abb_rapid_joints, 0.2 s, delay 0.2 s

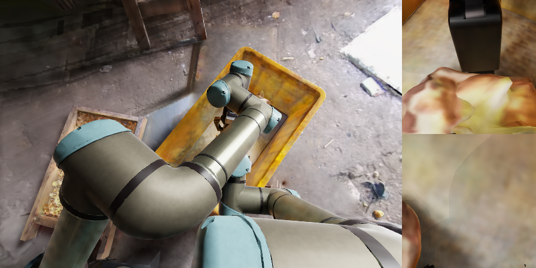R joints 89 -51 134 -180 -84 277, 450 -74 136, 12 10 -99, -99 13 -11, 60. L joints 54 -30 65 -94 -105 -23, 558 -94 163, -55 8 -83, 14 99 1, 31. Camera 353 -44 967, 25 8 -96, 7 -100 -6
T_ROB_R: MoveAbsJ [89.0,-51.3,133.6,-180.2,-84.2,277.4], vmax, fine, tool0;
T_ROB_R: g_MoveTo 59.6;
T_ROB_L: MoveAbsJ [54.2,-30.5,64.8,-94.3,-105.2,-23.4], vmax, fine, tool0;
T_ROB_L: g_MoveTo 30.6;

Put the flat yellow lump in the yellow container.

T_ROB_R: MoveAbsJ [88.8,-63.3,135.4,-169.7,-83.8,273.8], vmax, fine, tool0;
T_ROB_L: MoveAbsJ [54.6,-34.6,61.6,-87.1,-105.0,-23.2], vmax, fine, tool0;
T_ROB_L: g_MoveTo 29.9;
